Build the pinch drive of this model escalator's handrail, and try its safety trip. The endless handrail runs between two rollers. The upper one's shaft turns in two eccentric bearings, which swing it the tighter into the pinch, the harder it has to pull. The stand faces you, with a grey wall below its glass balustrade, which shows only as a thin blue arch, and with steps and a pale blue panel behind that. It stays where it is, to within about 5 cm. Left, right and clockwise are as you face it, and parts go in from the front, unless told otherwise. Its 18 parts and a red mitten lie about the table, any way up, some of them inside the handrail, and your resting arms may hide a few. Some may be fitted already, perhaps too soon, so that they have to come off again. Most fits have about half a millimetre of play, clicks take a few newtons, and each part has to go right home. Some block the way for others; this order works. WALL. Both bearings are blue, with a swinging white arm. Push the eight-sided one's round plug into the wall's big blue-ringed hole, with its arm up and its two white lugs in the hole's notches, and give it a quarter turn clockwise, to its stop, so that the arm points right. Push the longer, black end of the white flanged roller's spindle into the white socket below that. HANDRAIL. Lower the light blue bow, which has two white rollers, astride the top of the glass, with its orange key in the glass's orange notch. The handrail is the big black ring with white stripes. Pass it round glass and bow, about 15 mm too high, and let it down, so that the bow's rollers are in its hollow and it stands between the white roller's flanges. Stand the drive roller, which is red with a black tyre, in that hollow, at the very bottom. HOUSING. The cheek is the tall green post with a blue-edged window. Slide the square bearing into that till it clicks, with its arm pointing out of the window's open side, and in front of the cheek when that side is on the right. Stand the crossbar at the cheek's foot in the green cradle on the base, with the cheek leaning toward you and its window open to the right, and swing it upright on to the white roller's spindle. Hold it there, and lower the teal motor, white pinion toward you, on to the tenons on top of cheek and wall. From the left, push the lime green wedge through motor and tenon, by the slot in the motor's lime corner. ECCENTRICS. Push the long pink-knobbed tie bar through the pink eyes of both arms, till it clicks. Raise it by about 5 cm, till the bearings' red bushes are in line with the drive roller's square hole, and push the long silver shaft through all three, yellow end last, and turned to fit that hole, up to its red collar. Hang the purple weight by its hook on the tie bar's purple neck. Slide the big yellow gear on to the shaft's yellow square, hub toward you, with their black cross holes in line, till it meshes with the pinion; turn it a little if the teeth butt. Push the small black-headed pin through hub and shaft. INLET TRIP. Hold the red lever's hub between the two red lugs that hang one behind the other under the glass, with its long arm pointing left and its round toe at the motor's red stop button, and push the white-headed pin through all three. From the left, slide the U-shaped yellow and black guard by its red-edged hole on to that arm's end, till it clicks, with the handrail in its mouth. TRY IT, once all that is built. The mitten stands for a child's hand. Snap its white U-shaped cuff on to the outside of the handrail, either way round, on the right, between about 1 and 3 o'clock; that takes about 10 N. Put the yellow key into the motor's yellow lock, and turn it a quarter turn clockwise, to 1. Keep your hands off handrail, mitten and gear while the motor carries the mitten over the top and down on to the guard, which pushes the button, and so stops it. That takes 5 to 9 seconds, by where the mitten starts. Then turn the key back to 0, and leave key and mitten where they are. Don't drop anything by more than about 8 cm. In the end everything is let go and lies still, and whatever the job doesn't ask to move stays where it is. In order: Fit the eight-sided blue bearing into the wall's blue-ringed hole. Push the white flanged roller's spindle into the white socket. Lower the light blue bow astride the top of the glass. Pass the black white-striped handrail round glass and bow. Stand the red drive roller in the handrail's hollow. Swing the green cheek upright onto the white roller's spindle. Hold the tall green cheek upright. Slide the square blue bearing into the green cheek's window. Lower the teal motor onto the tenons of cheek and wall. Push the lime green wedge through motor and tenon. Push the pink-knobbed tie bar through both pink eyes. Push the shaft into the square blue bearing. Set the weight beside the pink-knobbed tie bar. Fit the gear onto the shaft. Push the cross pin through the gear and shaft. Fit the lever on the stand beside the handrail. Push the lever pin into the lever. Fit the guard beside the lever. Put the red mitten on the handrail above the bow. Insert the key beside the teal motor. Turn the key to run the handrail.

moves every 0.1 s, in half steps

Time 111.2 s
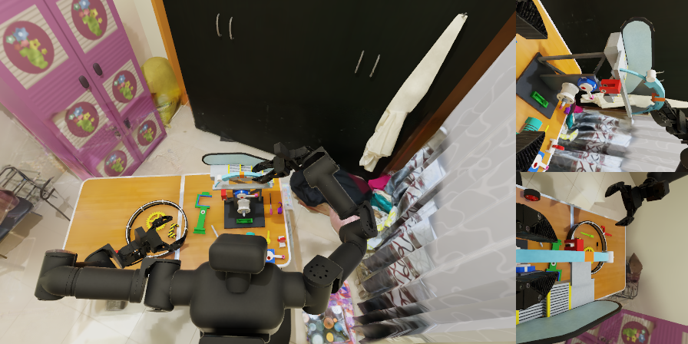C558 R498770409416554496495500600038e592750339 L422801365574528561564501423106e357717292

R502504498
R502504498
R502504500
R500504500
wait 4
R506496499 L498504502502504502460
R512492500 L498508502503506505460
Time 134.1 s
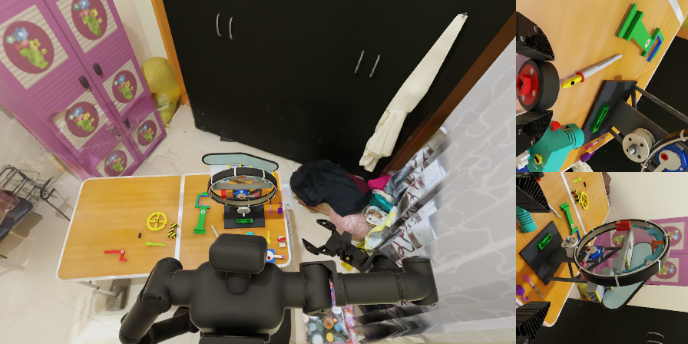C558 R557801362426527562565500576106e620717289 L459874346525543587587450500063e399787258

L501492496
L501484494
L495466477
L492448460
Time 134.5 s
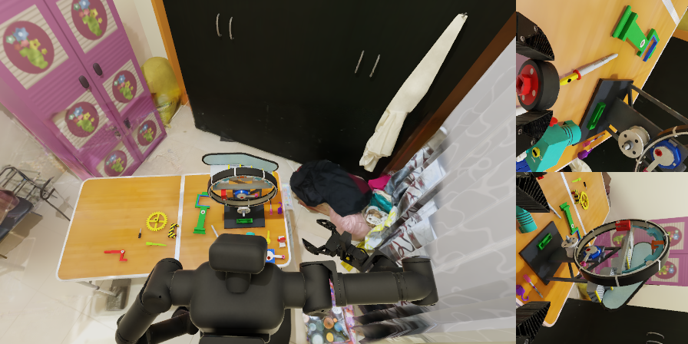C558 R557801362426527562565500576106e620717289 L458868344524543587587450500063e396784257

L492452458
L495464467
L497482481
L499494492
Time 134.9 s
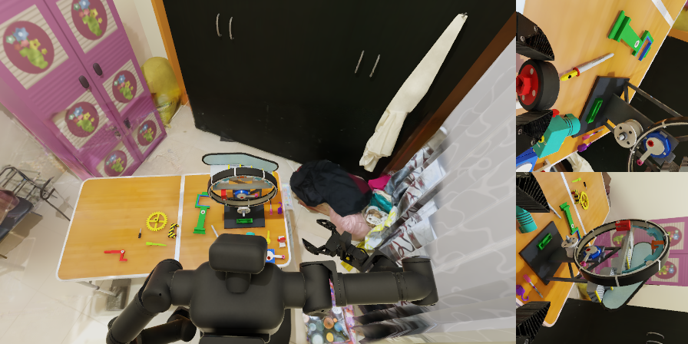C558 R557801362426527562565500576106e620717289 L457863339525543587587450500063e391780254

hold
hold
hold
hold
hold
